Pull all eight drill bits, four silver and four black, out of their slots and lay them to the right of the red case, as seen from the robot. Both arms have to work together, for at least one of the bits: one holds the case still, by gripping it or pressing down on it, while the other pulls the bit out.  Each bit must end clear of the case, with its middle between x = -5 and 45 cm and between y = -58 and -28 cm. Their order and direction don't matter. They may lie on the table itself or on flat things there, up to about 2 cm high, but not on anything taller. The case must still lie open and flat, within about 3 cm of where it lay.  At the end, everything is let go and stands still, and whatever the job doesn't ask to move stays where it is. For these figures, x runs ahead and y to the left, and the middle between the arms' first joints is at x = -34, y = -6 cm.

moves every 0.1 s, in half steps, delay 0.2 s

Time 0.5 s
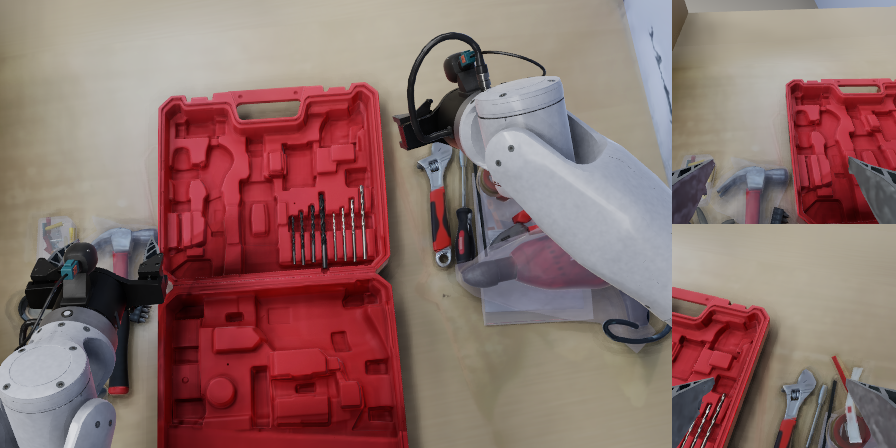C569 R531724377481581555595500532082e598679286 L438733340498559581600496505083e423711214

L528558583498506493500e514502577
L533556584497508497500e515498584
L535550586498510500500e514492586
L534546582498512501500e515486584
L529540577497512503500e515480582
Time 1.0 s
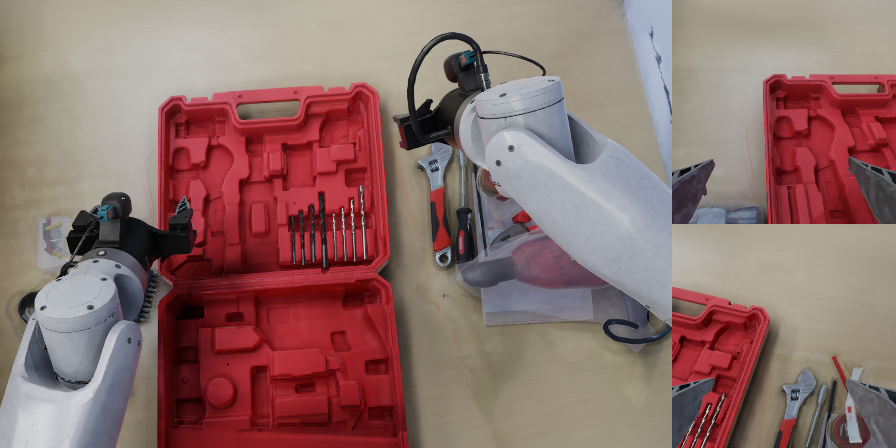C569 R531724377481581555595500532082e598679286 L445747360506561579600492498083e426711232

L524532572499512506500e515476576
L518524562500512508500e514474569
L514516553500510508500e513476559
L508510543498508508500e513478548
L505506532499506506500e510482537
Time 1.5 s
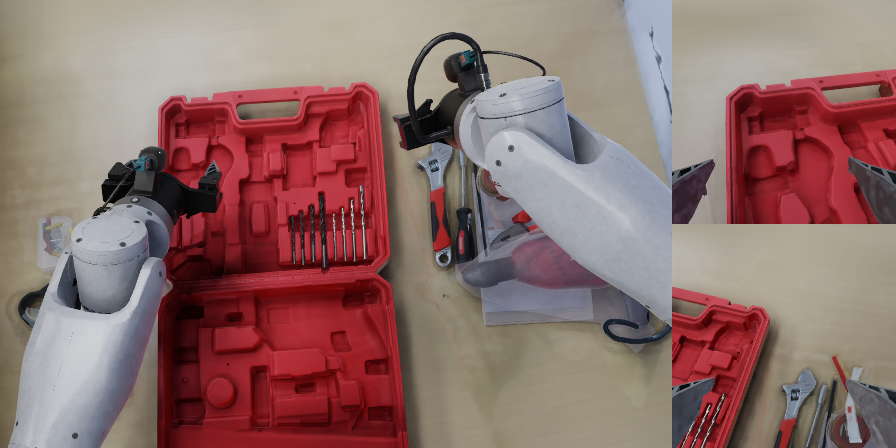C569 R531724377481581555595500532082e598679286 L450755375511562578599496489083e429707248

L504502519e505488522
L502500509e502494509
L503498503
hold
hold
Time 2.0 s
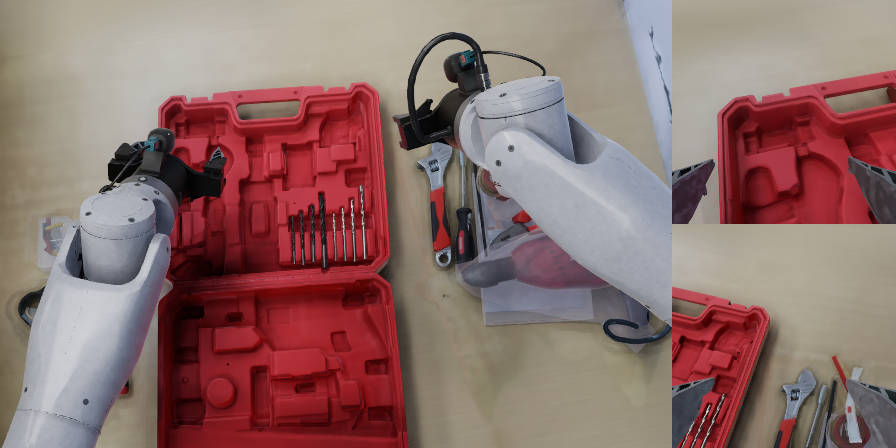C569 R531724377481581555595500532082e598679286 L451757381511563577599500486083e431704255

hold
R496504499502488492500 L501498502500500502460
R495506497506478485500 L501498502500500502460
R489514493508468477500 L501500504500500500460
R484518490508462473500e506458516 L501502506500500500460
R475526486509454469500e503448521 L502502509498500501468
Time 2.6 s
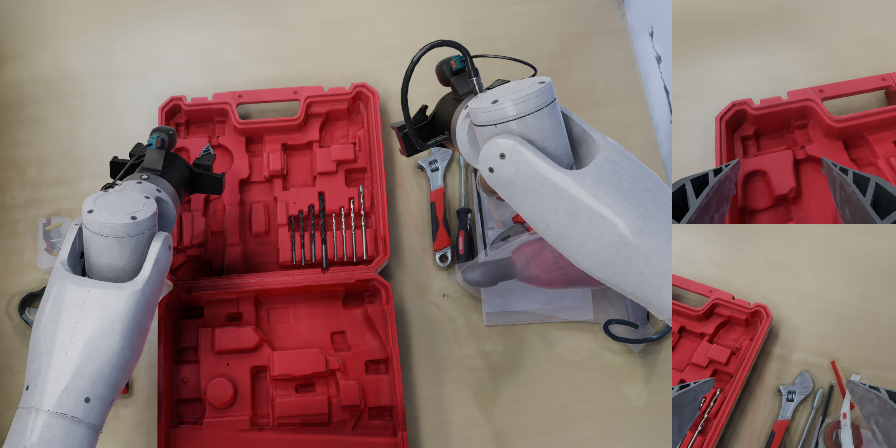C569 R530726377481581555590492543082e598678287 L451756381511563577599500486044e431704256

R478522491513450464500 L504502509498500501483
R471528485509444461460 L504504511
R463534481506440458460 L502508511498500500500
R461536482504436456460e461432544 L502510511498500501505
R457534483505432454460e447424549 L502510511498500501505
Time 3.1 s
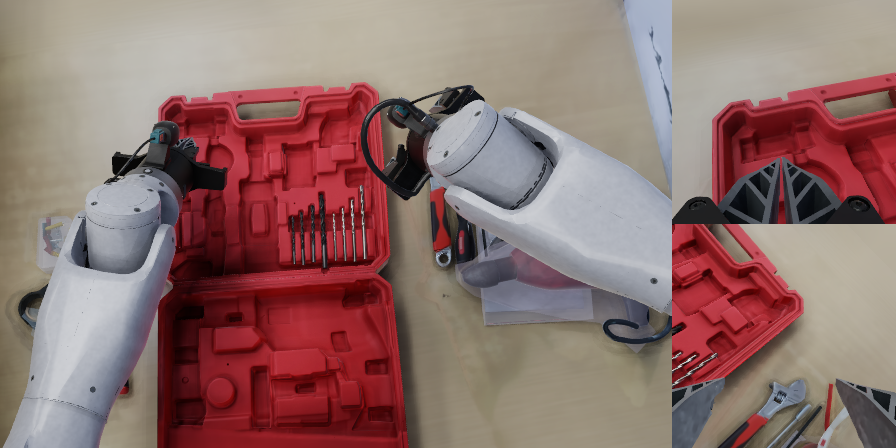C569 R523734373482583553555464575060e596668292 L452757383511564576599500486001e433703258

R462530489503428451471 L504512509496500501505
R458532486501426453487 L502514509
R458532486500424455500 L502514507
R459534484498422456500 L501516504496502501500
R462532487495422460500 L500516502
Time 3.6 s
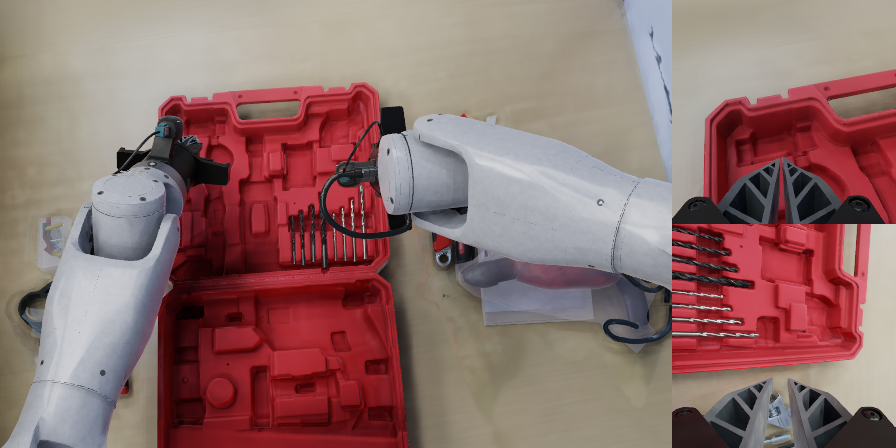C569 R513745367485589543483455588009e582654302 L452761385511566574599500486002e435701262

R464530487495424462500 L500514502
R471526491494426466500 L500516500498500501500
R473522492493428468500 L500516500
R482516496494434472500 L501510502498500500500
R484512496493438476500 L500512500496500501500
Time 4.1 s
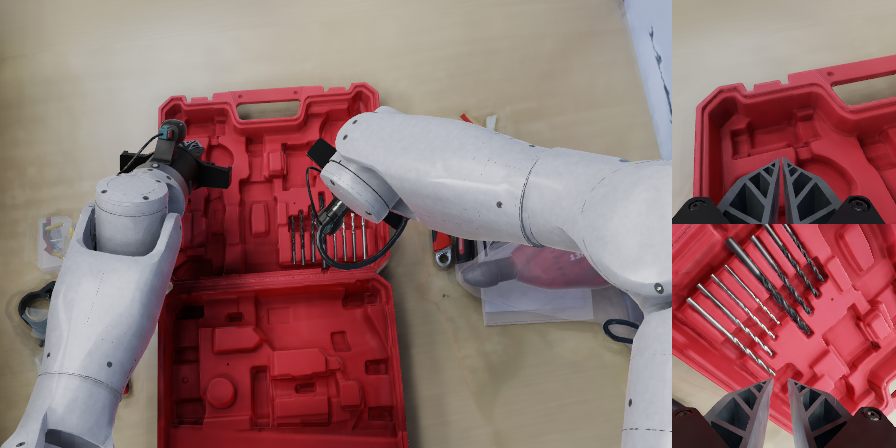C569 R504754362492596528415479548009e562648307 L452765386511568573599500485002e437700264

R494504501493444480500 L500510502
R497500503494450484500 L500508500
R499498504496460489500 L500506500
R499498504500466492500 L502504500
R499498504501482496500
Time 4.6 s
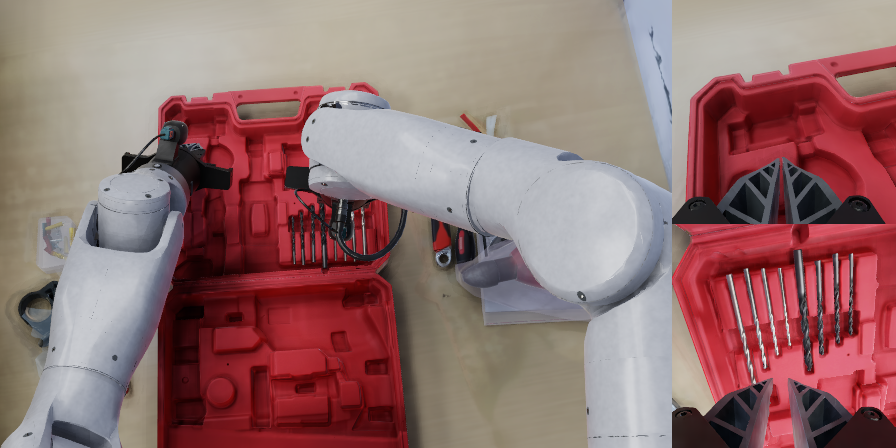C569 R503756361496598519400495506009e552647307 L452767386511569571599500485002e438699265

hold
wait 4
L500502500
hold
hold
hold
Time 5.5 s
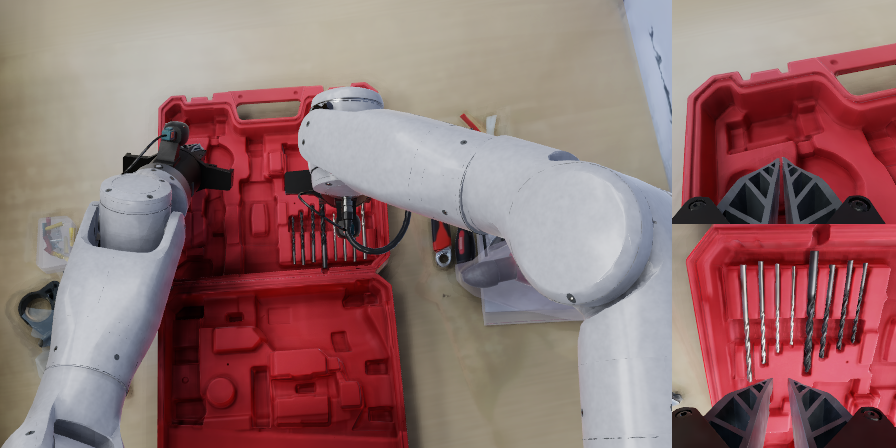C569 R502755362496598518400497494009e551647307 L452768386510569571599500485002e439699265

hold
L500504500
L500508500
L500510500
L500508500
L499510498
L499512496
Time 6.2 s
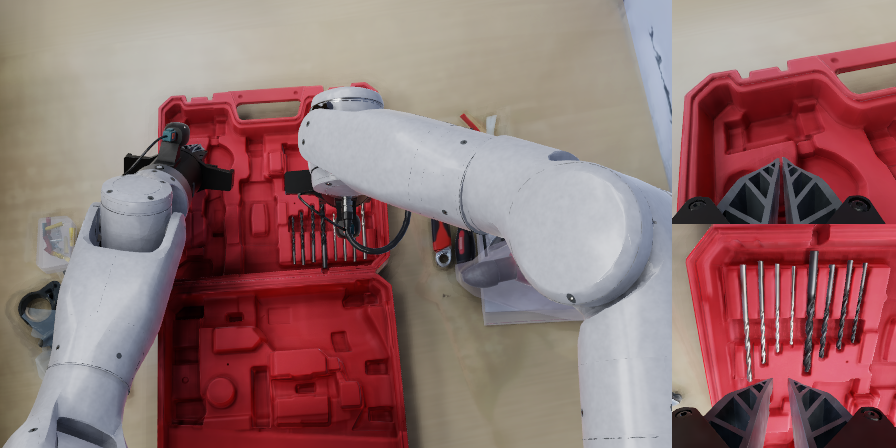C569 R502755362496598518400497495009e551647307 L453768386511569572599500485002e439699266

L497512495
L498514493
L498516493e491504494
L498516491e492504492
L494516490e492506490
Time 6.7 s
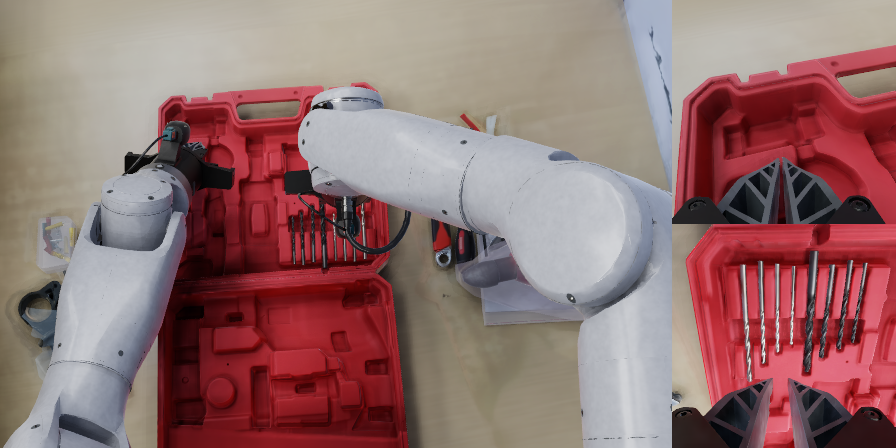C569 R502755362496598518400497495009e551647307 L453768387511568573599500485002e440698267

L494516490e492508490
L494518490e492508490
R510518494498500500500e492504500 L492518490
R530552487495502497500e478508499 L493518488
R550572487496504493500e466514498 L493518488
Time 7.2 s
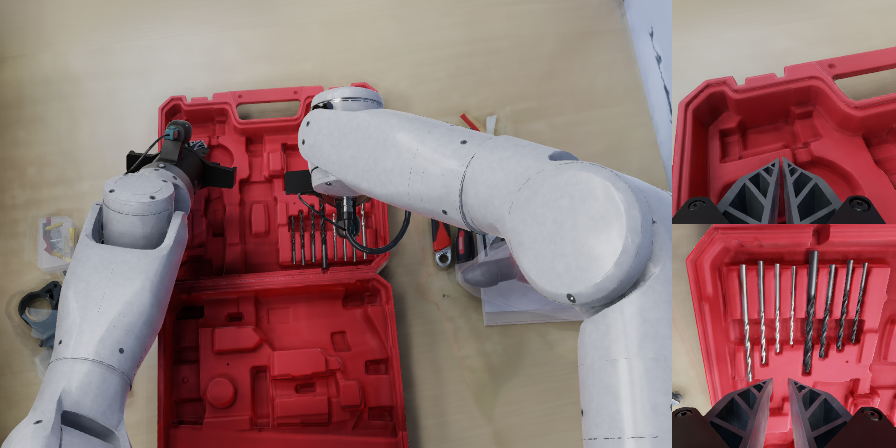C569 R503756361496598518400497495009e550647307 L453768387511568573599500484002e440698267

R545560490498502493500e470514497 L495518488
R524528495e486508499 L495520488
R506508499 L493520488
L493520486
L493520486
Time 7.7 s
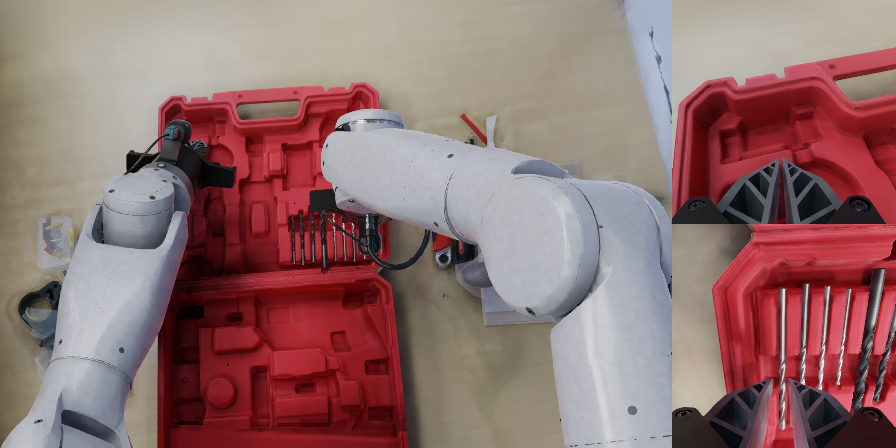C569 R510766360499599516400499497009e546649307 L453768387511568573599500485002e440698267

L495520486
L495520486
L495520486
L493520486
L493520486
L495520486
R498506500 L495520486
R498510501 L495522486
R496512501 L493522486
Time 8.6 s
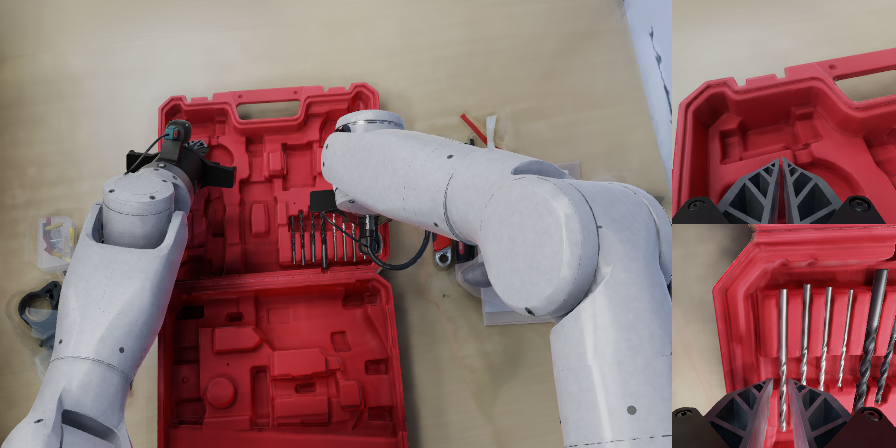C569 R510767360499599516400500497009e546649307 L453768388511568573599500485002e440698267

R498510500 L493522486494498501500
R499510498 L493520486494498501500
R500510498 L493520486
R500508500 L493520486
R500506500 L493520486
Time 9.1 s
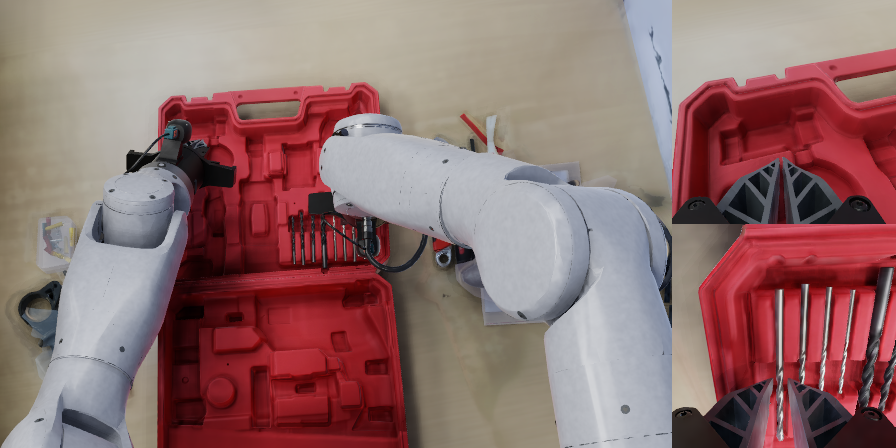C569 R510770360499599516400500497009e545651307 L453768388511568573599500485002e440697268

R500506500 L493522486
R500500500 L493522486
R500500500 L494520484
L494520484
L495522485
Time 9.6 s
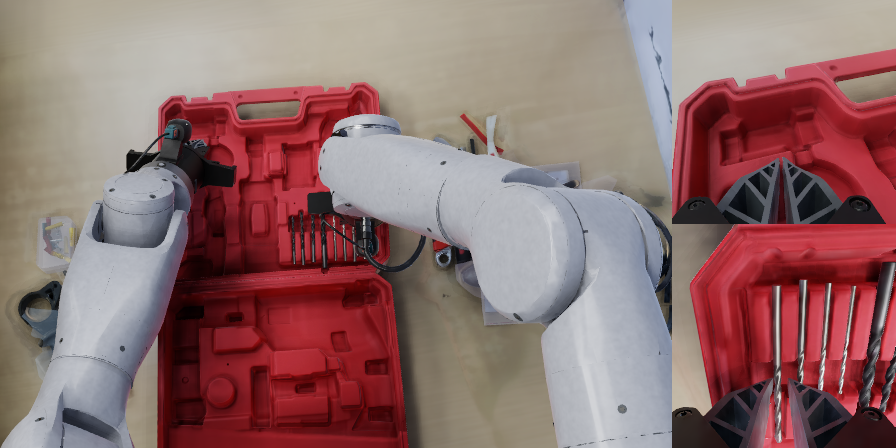C569 R509770360499599516400500496009e544652307 L453768388511568573599500485002e440697268

L493522486
L493522486
R503502497 L493522486
R504502493 L493522486
R503502495500500498491 L493520486
R503502495500500500491 L494520484
R503502497 L494520484
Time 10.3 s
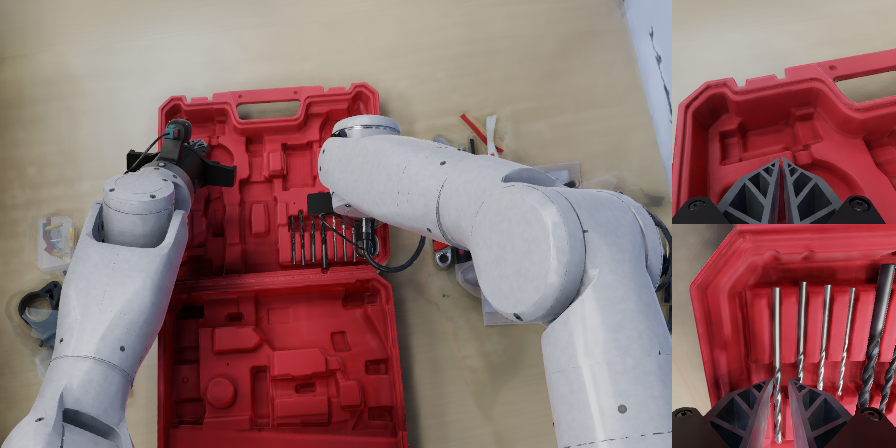C569 R510770360499599516400500497004e544652307 L453768388511568573599500485002e440697268

R503502497 L493522486
R503502497 L493522486
R501492496 L493522486
R500482498 L493522486
R501456502 L493522486
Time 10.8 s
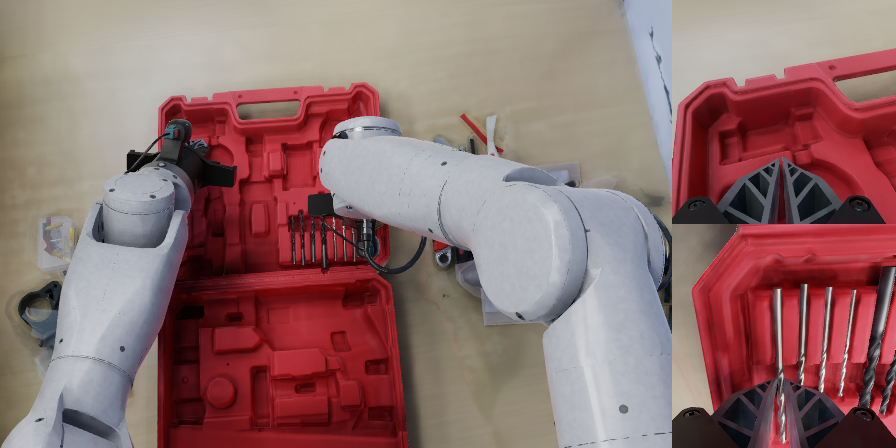C569 R510770359499599516400499496004e545650307 L453768388511568573599500485002e440697268

R501434506 L493522486
R498450508 L494520484
R496476507 L494520484
R498494501 L493520486
R497496503 L493522486
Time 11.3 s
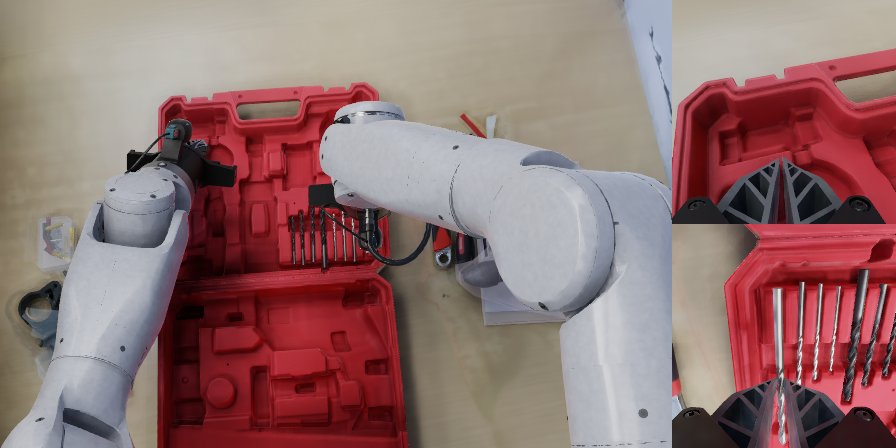C569 R510761359499599516400500496004e547644307 L454768388511568573599500485002e440697268

R497496503 L493522486
R497496503 L491522486
R499496504 L491520486
L493520486
L493520486
L493520486
L493520486
R508480492 L493520486
R514462483 L493520486
R545464449 L493520486
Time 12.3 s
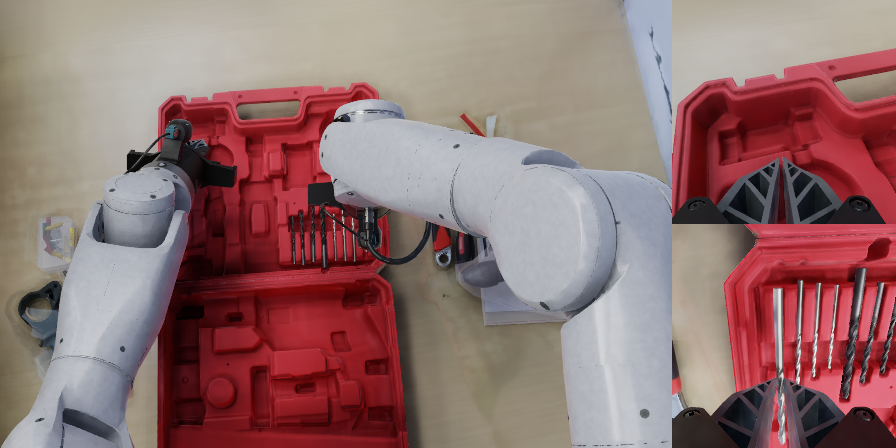C569 R510760359499599516400500496004e548642306 L453768388511568573599500485002e440697268

R573478419 L493520486
R596492398 L493520486
R597494396 L493520486
R598498392 L493520486
R596498391 L493520486
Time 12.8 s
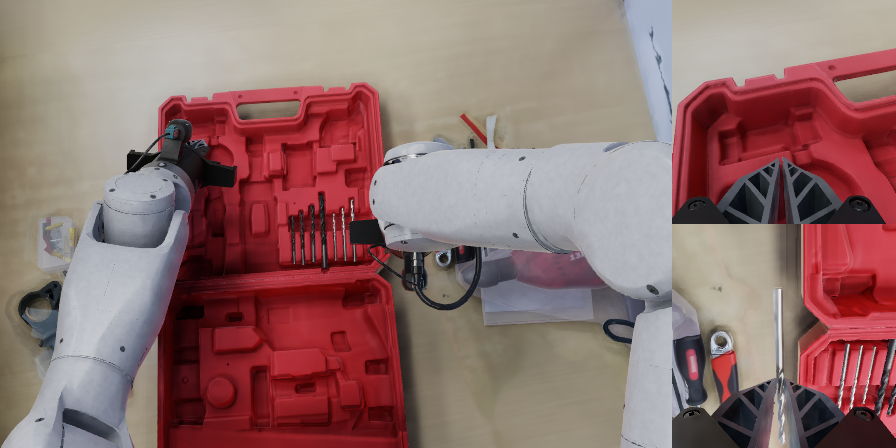C569 R525755343499599517400500496004e561629304 L453768388511568573599500485002e440697268

R591512396498500500496 L493520486
R585524401 L493520486
R561550424 L493520486
R542570446 L493520486
R522574468 L493520486
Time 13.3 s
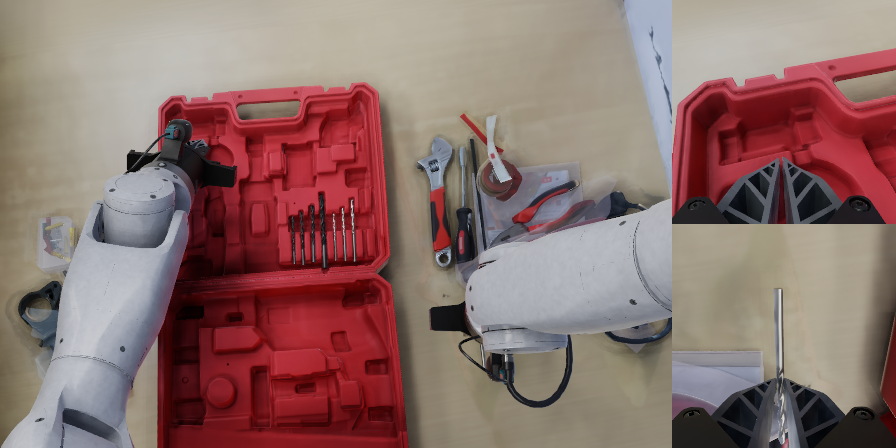C569 R546758320499598517400500496004e576624299 L453768388511568573599500485002e440697268

R515568481 L493520486
R504550491 L493520486
R500534492 L493520486
R497518495498498500514 L493520486
R499508498498498500505 L493522486
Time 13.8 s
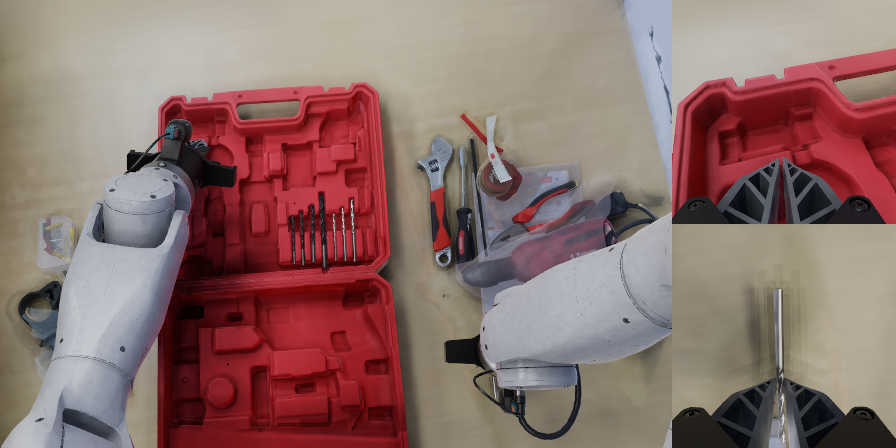C569 R551773314500599516400500497004e576635303 L453768388511568573599500485002e440697268

R499502498 L493522486
L491522486
L491520486
L493520486
L494518484
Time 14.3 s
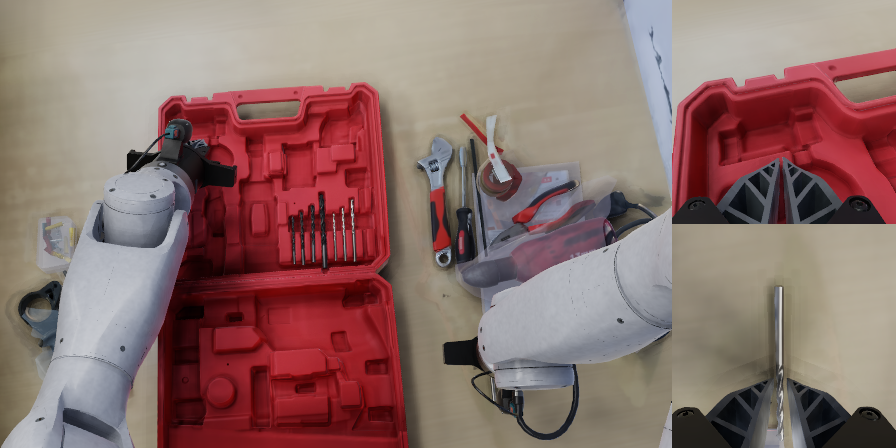C569 R551774314500599516400500496008e575636303 L453768388511568573599500485002e440697268

L494518484
L493520486
L493520488
L493522488
L491522486
R500478500 L491520486
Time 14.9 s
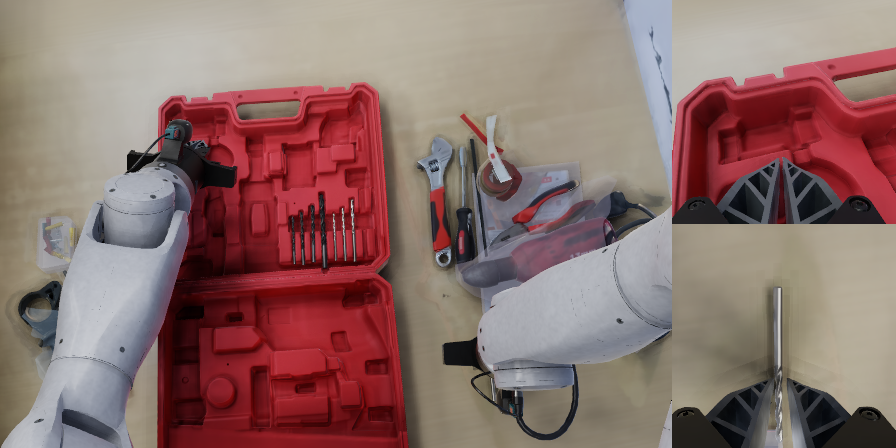C569 R551774314500599516400500496008e575635303 L454768388511568573599500485002e440698267

R500456500 L493520486
R482422523 L493520486
R466402541 L493520486
R432426578 L493520486
R410462602 L493520486
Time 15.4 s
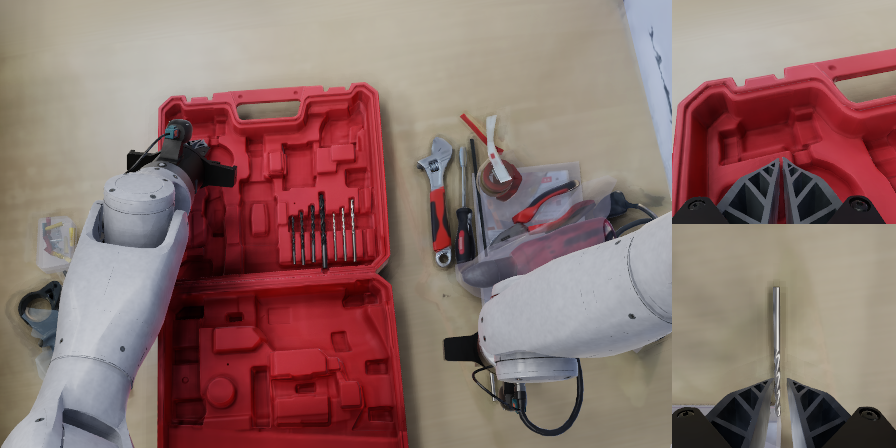C569 R549764315500599514400501496008e575629301 L454768388511568573599500485002e440697268

R402488610 L493522486
R401498604 L493522486
R402500600 L491522486
R400500601 L491520486
R405508595 L493520486
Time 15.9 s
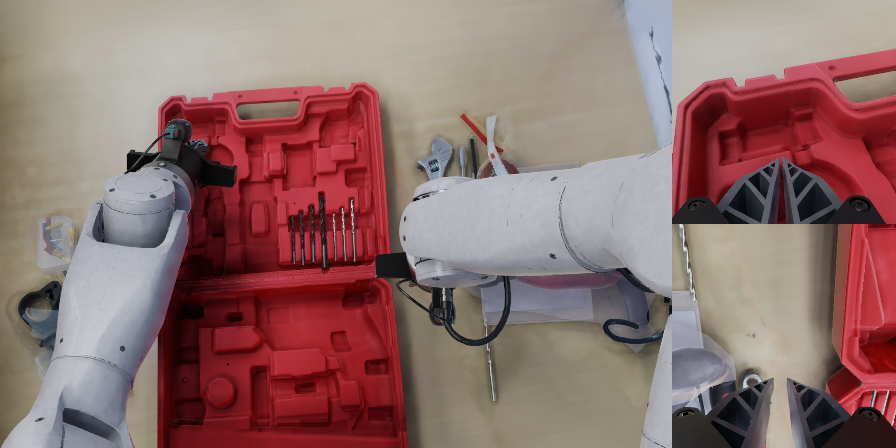C569 R528757338500599515400500496008e563629303 L453768388511568573599500485002e440697268

R409514589 L493520486
R436536561 L494520484
R458554539 L494520484
R481554512 L493522486
R491540504 L493522486
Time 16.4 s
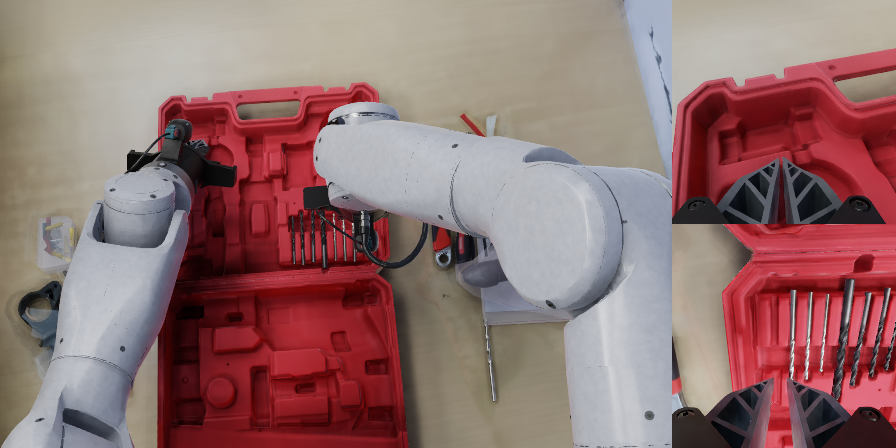C569 R508761358500599516400500496008e547643306 L454768388511568573599500485002e440697268

R500518502 L491522486
R501506502 L491522486
L493522486
L493522486
L491522486
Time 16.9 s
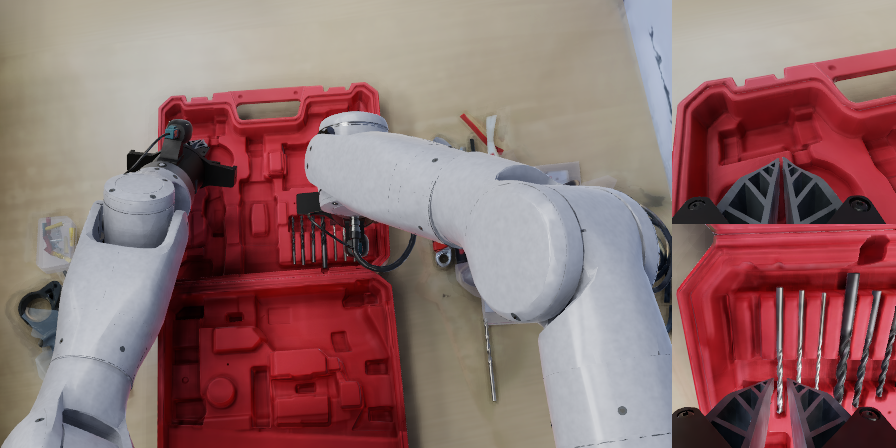C569 R506767359500599516400500496008e543651306 L454768388511568573599500485002e440697268

L491520486
L491520486
L493520486
L493520486
R502504500 L493520486
R502510500 L493520486
R500514500 L493520486
R500516500 L493520486
R500512500 L493520486
R500508498 L493520486
R499504498500498500492 L493520486
R500504498500498500492 L493520486
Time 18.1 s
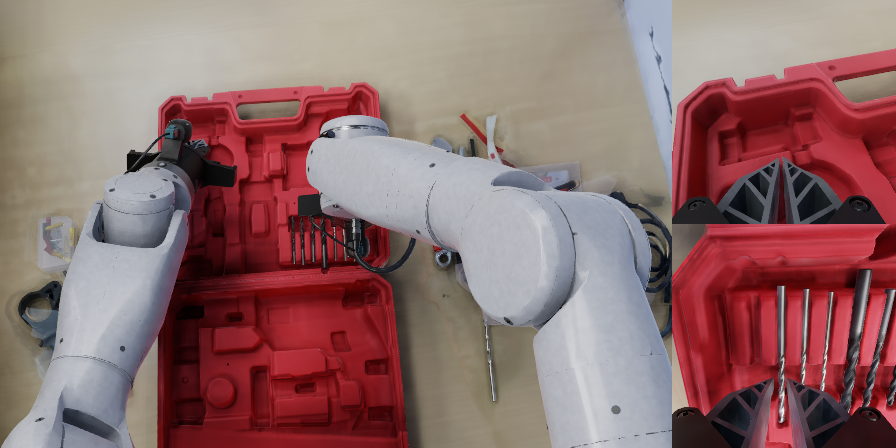C569 R507770360500599515400500496008e543653306 L454768388511568573599500485002e440697268

L493520486
L493520486
R501502496 L493522486
R501492496 L493522486
R501482496 L491522486
R502456500 L492520484
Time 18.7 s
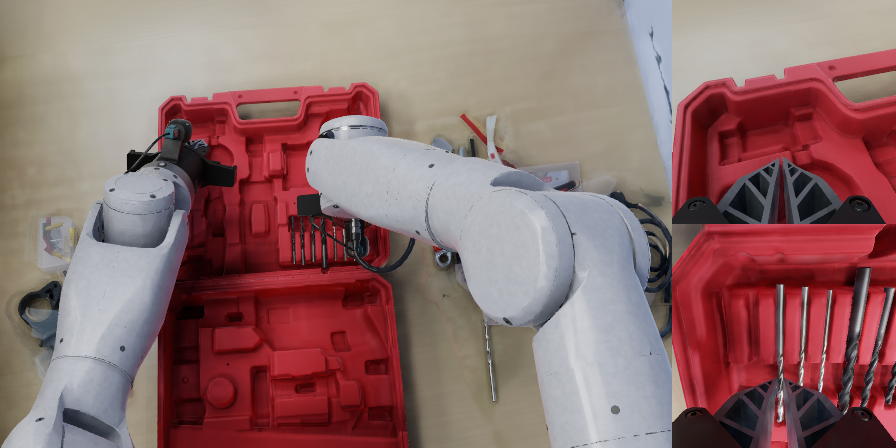C569 R506770359499599516400500495003e543652306 L454768388511568573599500485002e440697268

R501436504 L492520484
R499452506 L493520486
R499478504 L493522486
R500496500 L493522486
L491522486
